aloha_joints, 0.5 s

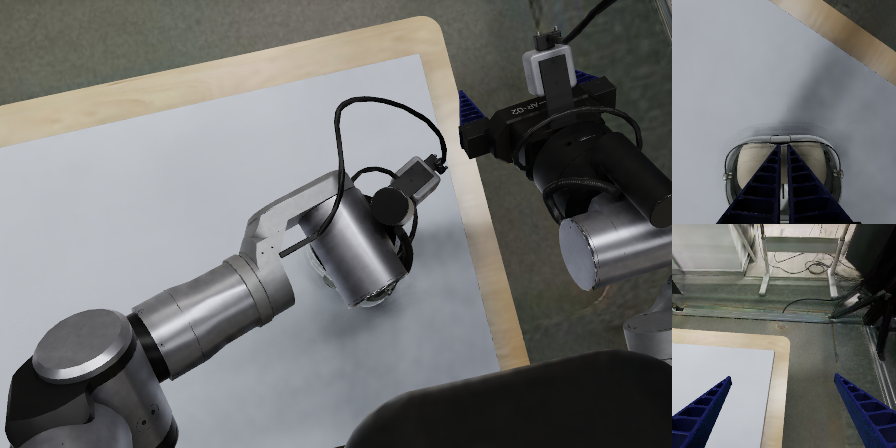R joints 2 -8 1 -120 -12 56 -94, 439 -222 227, 81 11 -58, 12 -99 -2, 103. L joints -53 15 -70 -73 41 63 76, 322 -50 67, 13 -22 -97, -85 -53 0, 8. Camera 163 38 1125, 18 -4 -98, -22 -98 0
[-0.917, 0.259, -1.227, -1.272, 0.722, 1.095, 1.328, 0.08, 0.032, -0.137, 0.011, -2.094, -0.217, 0.981, -1.636, 1.00]

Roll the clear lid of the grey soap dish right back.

[-0.920, 0.326, -1.217, -1.411, 0.728, 1.166, 1.285, 0.48, 0.032, -0.137, 0.011, -2.094, -0.217, 0.981, -1.636, 1.00]
